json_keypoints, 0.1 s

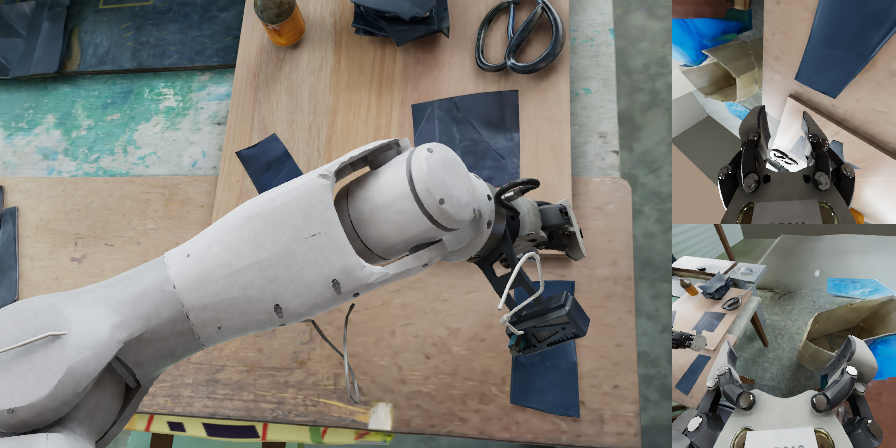R 453 -354 283, 93 23 -28, 24 -97 -1, 126. L 458 -5 53, 15 -50 -85, -22 82 -52, 45. Camera 165 5 885, 34 24 -91, 8 -97 -23
{"right": {"points": [341.2, -382.2, 317.0, 435.2, -283.2, 283.8, 470.5, -425.0, 282.5]}, "left": {"points": [440.5, 55.1, 155.6, 451.3, 21.9, 36.2, 465.6, -31.7, 70.1]}}

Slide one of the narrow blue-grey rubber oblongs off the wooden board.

{"left": {"points": [441.0, 49.6, 154.5, 450.8, 18.0, 34.7, 464.3, -36.0, 67.5]}}
